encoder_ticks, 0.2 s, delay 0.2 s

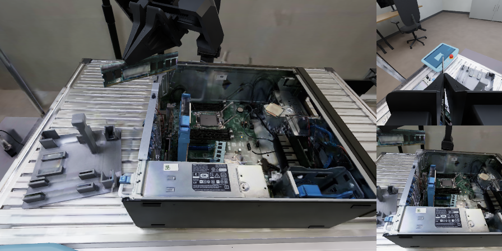R joints 23 106 110 -39 25 25, 506 135 336, 85 -10 -51, -19 -97 -13, 0. Camera 668 330 471, -57 -34 -75, -56 82 6
2307,3256,3302,1610,2331,2330,0

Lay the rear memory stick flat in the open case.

2413,3223,3387,1531,2336,2290,0
